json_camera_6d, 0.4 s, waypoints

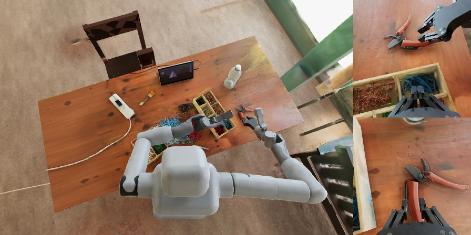R 461 5 1272, -22 -47 86, 96 -27 9, 22. L 316 24 1239, 71 -6 70, 37 88 -29, 3. Camera 1271, 0 -31 -95
{"right": {"position": [0.461, 0.005, 1.272], "rotation": [-0.187, -0.842, -0.505, 0.958, -0.269, 0.094], "gripper": 0.022}, "left": {"position": [0.316, 0.024, 1.239], "rotation": [0.603, -0.464, -0.648, 0.368, 0.883, -0.291], "gripper": 0.003}}

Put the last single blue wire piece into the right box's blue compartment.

{"right": {"position": [0.461, 0.004, 1.272], "rotation": [-0.188, -0.842, -0.505, 0.958, -0.270, 0.094], "gripper": 0.023}, "left": {"position": [0.336, 0.025, 1.249], "rotation": [0.594, -0.471, -0.652, 0.377, 0.879, -0.292], "gripper": 0.000}}
